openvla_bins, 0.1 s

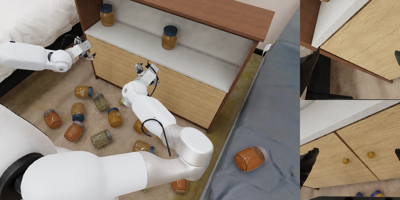R 3 -158 1064, 21 -44 87, 75 65 15, 101. L -355 -325 1200, 22 -47 86, 55 78 29, 100. Camera 1171, 3 -60 -80

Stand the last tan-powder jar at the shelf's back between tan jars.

125 137 132 123 121 137 255 124 136 133 125 120 139 254
